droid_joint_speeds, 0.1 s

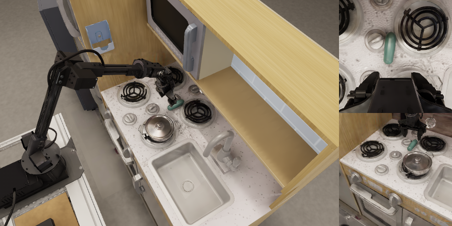R joints 7 33 -3 -2 45 1, 422 44 98, 24 -1 -97, 12 -99 4, 45. Camera 135 -446 819, 30 49 -82, 86 -52 0

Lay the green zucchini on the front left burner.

[0.03, 0.36, -0.28, 0.00, -0.07, 0.03, 0.12]
